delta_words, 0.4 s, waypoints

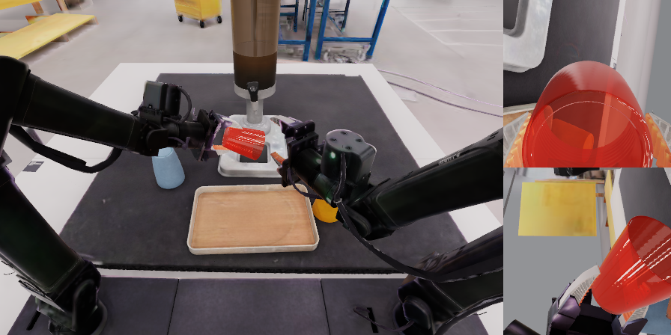R 52 338 441, -53 5 85, 5 100 -3, 90. L -48 380 502, 80 40 44, 39 -91 13, 59. Camera 545, 0 69 72, 100 0 0

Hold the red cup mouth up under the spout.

R up 14 away 1 tipaway 1 cw 1 tipleft 6 L right 22 up 56 near 9 tipaway 7 tipright 13 close 10
